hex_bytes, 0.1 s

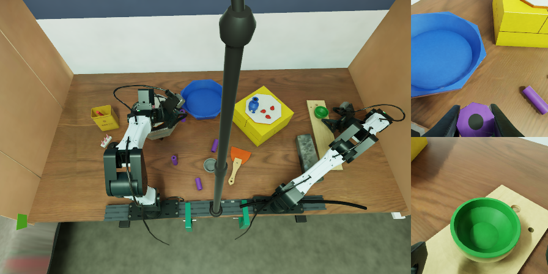R 595 937 617, -61 43 67, 74 1 67, 91. L -100 808 543, 68 57 46, 58 -4 -81, 23. Camera 992, 0 88 47, 100 0 0

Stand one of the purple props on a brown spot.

80080080080080080012079C7A379C7E77EE7FCEBC
